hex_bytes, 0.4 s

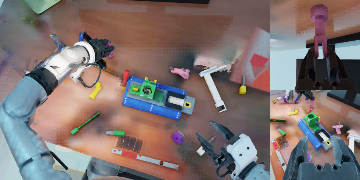R 167 779 85, -60 34 72, 77 0 64, 39. L -70 895 336, 53 70 48, -67 0 75, 16. Camera 961, 0 97 23, 100 0 0

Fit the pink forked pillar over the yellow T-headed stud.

8008008008008008008506A671F6797537FB769FFF
